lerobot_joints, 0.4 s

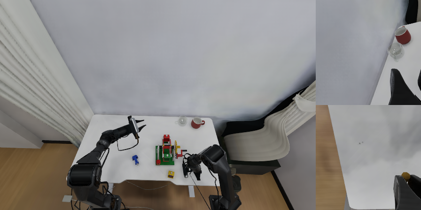R joints 33 125 -39 -47 30 -11, 216 -255 55, 2 -42 -90, 100 2 1, 9. L joints 3 93 -53 81 -52 -21, 406 143 382, 58 -77 -27, -75 -38 -54, 24. Camera -63 62 1103, 66 -1 -75, 1 -100 2
{"right_j1.pos": 33.3, "right_j2.pos": 125.1, "right_j3.pos": -39.3, "right_j4.pos": -47.1, "right_j5.pos": 30.1, "right_j6.pos": -10.8, "right_grip.pos": 9, "left_j1.pos": 3.0, "left_j2.pos": 93.1, "left_j3.pos": -53.0, "left_j4.pos": 80.8, "left_j5.pos": -51.7, "left_j6.pos": -20.7, "left_grip.pos": 24}

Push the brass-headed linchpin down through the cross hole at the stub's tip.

{"right_j1.pos": 15.1, "right_j2.pos": 116.5, "right_j3.pos": -30.4, "right_j4.pos": -60.0, "right_j5.pos": 8.7, "right_j6.pos": -11.8, "right_grip.pos": 0, "left_j1.pos": 3.0, "left_j2.pos": 93.1, "left_j3.pos": -53.0, "left_j4.pos": 80.8, "left_j5.pos": -51.7, "left_j6.pos": -20.7, "left_grip.pos": 25}
